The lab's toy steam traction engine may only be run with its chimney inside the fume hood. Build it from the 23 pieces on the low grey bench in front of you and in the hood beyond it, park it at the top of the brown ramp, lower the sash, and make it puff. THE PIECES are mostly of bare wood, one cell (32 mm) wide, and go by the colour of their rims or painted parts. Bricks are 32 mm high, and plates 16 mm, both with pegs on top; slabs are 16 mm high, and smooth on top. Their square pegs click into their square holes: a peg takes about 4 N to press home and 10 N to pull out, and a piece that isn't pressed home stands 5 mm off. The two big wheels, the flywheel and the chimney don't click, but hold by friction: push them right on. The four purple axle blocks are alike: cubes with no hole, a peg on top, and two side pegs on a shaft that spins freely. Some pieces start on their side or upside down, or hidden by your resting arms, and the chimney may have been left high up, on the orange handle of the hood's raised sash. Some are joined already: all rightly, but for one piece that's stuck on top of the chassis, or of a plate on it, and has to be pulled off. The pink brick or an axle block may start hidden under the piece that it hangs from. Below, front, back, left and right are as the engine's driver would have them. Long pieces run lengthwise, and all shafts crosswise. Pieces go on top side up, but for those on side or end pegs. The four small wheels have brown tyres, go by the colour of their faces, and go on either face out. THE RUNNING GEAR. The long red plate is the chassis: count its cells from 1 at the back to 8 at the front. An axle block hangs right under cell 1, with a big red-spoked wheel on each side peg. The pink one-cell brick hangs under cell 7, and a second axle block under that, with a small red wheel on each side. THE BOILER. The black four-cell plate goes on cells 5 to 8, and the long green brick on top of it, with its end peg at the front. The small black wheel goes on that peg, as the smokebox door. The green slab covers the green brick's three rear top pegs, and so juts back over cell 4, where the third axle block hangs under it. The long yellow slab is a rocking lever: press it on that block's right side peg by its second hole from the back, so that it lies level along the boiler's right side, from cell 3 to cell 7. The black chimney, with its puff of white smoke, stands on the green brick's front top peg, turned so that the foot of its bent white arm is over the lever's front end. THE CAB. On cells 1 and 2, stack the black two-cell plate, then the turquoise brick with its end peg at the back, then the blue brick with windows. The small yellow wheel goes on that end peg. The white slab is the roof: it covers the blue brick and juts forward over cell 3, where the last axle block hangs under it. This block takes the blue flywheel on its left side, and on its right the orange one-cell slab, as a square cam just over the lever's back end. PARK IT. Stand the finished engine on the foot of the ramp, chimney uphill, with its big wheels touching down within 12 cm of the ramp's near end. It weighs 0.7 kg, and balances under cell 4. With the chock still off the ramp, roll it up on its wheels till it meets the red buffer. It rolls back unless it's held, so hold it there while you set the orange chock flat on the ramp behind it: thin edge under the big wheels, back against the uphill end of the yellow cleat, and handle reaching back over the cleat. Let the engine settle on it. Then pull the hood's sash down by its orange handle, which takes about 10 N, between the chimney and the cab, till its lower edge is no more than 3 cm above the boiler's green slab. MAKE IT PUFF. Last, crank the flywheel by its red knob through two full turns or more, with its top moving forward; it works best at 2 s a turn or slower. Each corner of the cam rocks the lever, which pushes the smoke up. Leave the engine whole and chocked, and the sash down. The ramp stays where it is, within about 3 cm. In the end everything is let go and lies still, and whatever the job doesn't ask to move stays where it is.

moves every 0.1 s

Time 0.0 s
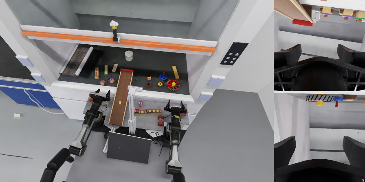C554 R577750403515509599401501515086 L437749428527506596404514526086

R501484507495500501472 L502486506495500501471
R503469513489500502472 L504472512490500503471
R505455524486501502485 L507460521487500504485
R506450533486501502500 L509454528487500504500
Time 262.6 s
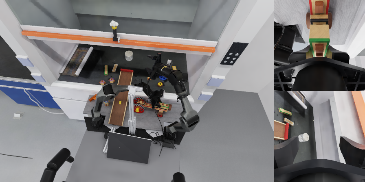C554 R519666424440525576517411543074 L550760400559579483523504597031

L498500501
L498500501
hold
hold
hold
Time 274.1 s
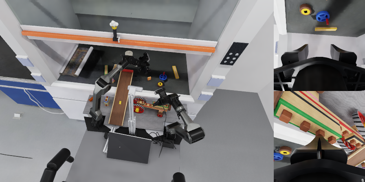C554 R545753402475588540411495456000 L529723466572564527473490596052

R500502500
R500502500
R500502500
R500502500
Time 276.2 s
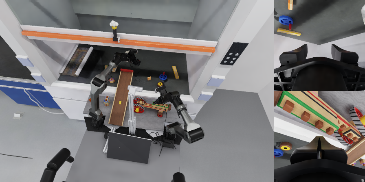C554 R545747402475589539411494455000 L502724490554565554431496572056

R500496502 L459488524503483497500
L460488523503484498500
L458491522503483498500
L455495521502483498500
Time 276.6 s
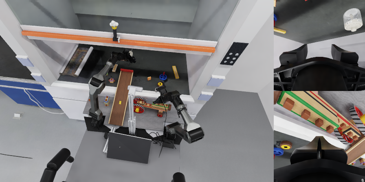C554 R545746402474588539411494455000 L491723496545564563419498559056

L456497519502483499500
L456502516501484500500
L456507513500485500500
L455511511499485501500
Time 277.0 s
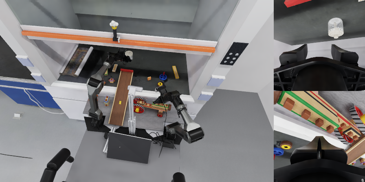C554 R545746402475588539411494455000 L478728500534566567410501544056

L467505509500489501500
L468507506500490502500
L466511504500489502500
L461517503499488502500
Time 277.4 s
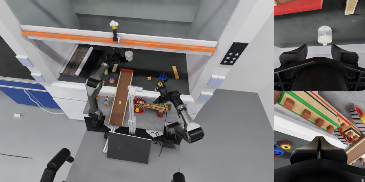C554 R545746402475588539411494455000 L469734501526569567406503533056

L469510504500491502500
L468510502500491503500
L465512500499490503500
L460517499498488503500
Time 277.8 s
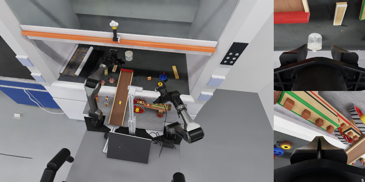C554 R545746402475588539411494455000 L459740500518572566403504523056

L469512500499491503500
L468512499499491503500
L465514496499491503500
L461519494498489504500
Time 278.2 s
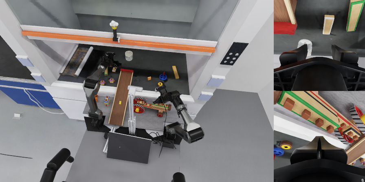C554 R545746402475588539411494455000 L450746498511575565401504512056

L469513497499492504500
L469514495498492504500
L467516492498491503500
L462521489497489503500
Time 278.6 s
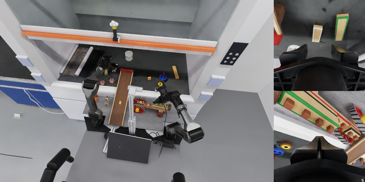C554 R545746402475588539411494455000 L442753494504578562400504501056

L470515493498492504500
L472515494498493504500
L474515494499494504500
L474517493498494504500
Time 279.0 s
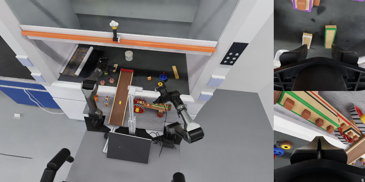C554 R545746402475588539411494455000 L435758491498580560400504492056

L476515494498495504500
L481510496499497504500
L486509500499499504500
L488509503500499504500
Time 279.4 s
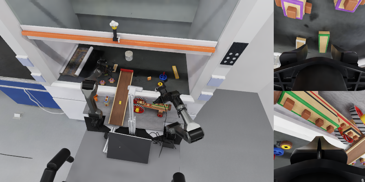C554 R545746402475588539411494455000 L431761490496581559401504488056

L489510504500500504500
L490513504499500504500
L490515504498500505500
L491516504498500505500
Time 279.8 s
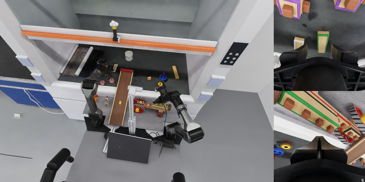C554 R545746402475588539411494455000 L430763491495580560401504487056

L490515503498500504500
L491512502498501504500
L492509501498501504500
L493508500498501504500
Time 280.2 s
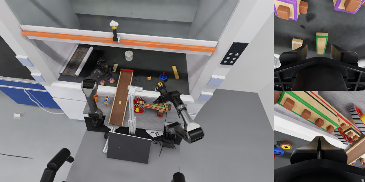C554 R545746402475588539411494455000 L430765492495580559401504486056

L493507500498501504500
L493507500498501504500
L493507500498501504500
L494506500498501504500
L496503500499501503500
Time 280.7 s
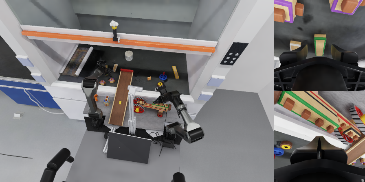C554 R545746402475588539411494455000 L428766492493581558401501487057

L498501499
hold
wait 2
L499506502
L499511505
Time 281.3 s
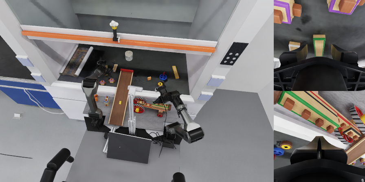C554 R545746402475588539411494455000 L428767492492581558401500488057

L499514508
L499512509
L500509509
L500503507
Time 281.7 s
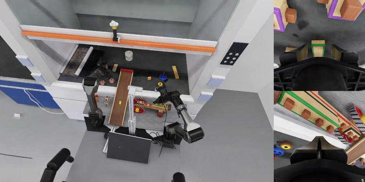C554 R545746402475588539411494455000 L427772494492582557401499488057

L501501508
L501501508
L501502509
L501500508
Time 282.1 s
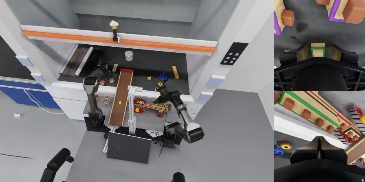C554 R545746402475588539411494455000 L427775495492582556401499488057

L501498508502499499500
L501499508
L501499506502499499460
L501499504502499499460
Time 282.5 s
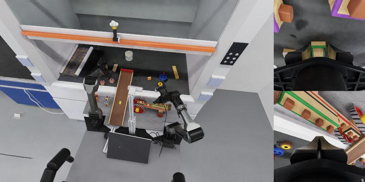C554 R545746402475588539411494455000 L427775497492582557401499487037

L501499503501500499473
L501499502501500499484
L501499502501500499484
L501499502501500499484
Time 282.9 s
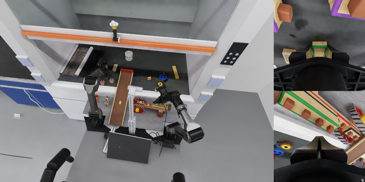C554 R545746402475588539411494455000 L427775497492581558401499487031

L501499502
hold
hold
hold
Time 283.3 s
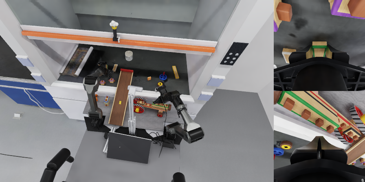C554 R545746402475588539411494455000 L427775497492581558401500487031

L500489500
L500480499
L497470489500501501490
L494462480
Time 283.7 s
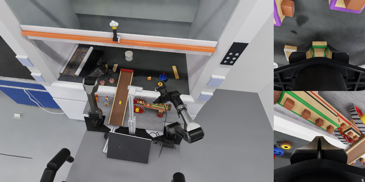C554 R545746402475588539411494455000 L427770496493581558401500488031

L492462470500503501490
L491469463499504500490
L492478462498504500490
L494483460499504500490
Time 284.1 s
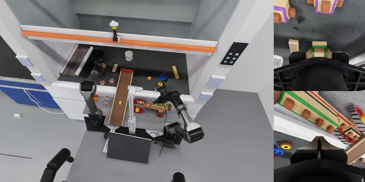C554 R545746402475588539411494455000 L424760486495581558400500492031

L495486458499505500490
L496489461499505500490
L498492463499505500490
L500495467499504500490
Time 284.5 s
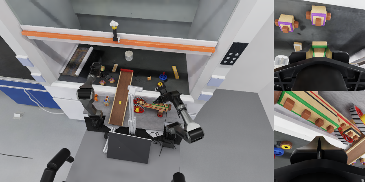C554 R545746402475588539411494455000 L423755473498581559400500497031

L500498471499504500490
L501507482
L501514491
L501517497
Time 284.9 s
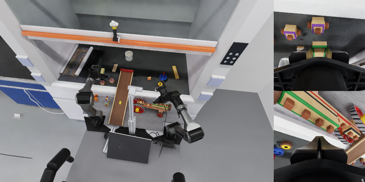C554 R545746402475588539411494455000 L423756467500581558400499501031

L501514500
L501510502
L501511502
L501512501
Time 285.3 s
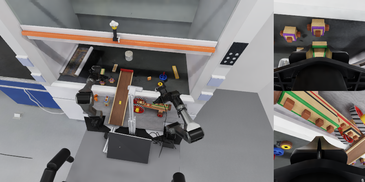C554 R545746402475588539411494455000 L423758467500580560400499500031

L501515501
L501516501
L501513501
L501510501
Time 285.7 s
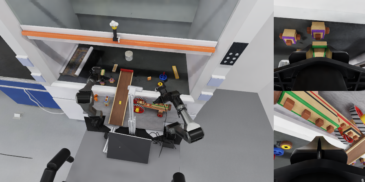C554 R545746402475588539411494455000 L423760467500580560400499501031

L501508501
L501508501
L501508501
L501508501
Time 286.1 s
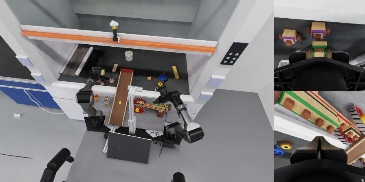C554 R545746402475588539411494455000 L423761467500581559400499500031

L501506500
L501503500
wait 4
L500501500
L501502499499499500490
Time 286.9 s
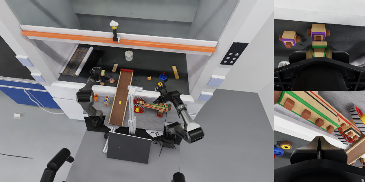C554 R545746402475588539411494455000 L423762467500581558400500500031

L500504499
L500505499
L500505499
L500504500
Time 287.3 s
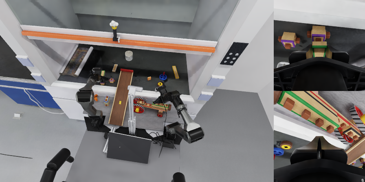C554 R545746402475588539411494455000 L423764467500582558400501498031

L500504500
L500504500
L500504500
L500505499
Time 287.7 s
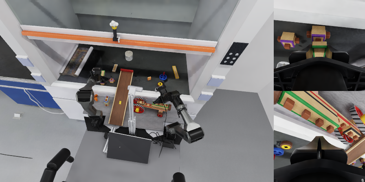C554 R545746402475588539411494455000 L423764468500581559400501498031

L501505498
L501505497
L501505497
L501505497
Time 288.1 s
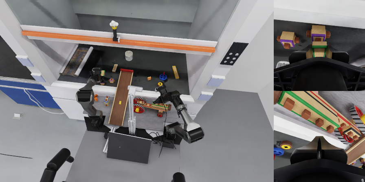C554 R545746402475588539411494455000 L423764468500580559400501498031

L501506497
L501505497
L501505497
L500505497
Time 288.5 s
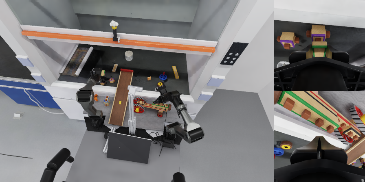C554 R545746402475588539411494455000 L423764468499580559400500499031

L500504497
L500505497
L500504497
L500504497
L500504498
L500504498
L500504498
L500503498
L500503498
L500503498
L500503498
L500503498
L500503498
L500500498
L500497498
L500496497
L500494497
L501495496
L501496496
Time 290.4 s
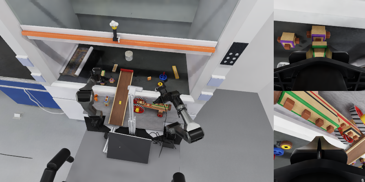C554 R545746402475588539411494455000 L423764468499581559400500499031

L500498497
L500499497
L500501497
L501502497
L501504497
L500505497
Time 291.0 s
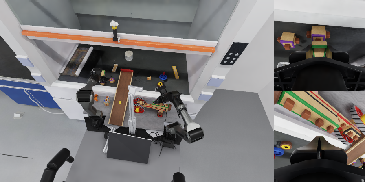C554 R545746402475588539411494455000 L423764468499580559400500499031

L500505497
L500505496
L500505496
L500505496
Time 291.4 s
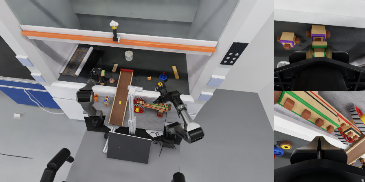C554 R545746402475588539411494455000 L423764468499580560400500499031

L500505496
L500505496
L500505496
L500505496
L500505496
L500505496
L500505496
L500505496
L500505496
L500501496
L500497496
L501496495
L501494495
L501495494
L501496495
